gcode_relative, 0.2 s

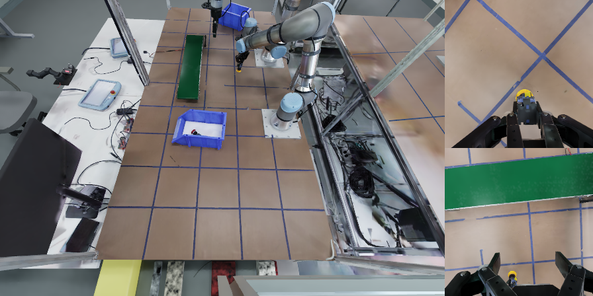R 483 -208 288, 5 -1 -100, -6 -100 0, 87. L 279 -147 96, 11 -2 -99, -74 -67 -7, 29. Camera 446 1133 1019, -3 -48 -88, -100 -1 4

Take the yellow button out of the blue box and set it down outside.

T2 G91 G1 X0.2 Y-0.1 Z-12.0 A0.0 B0.0 C0.0 S0.2
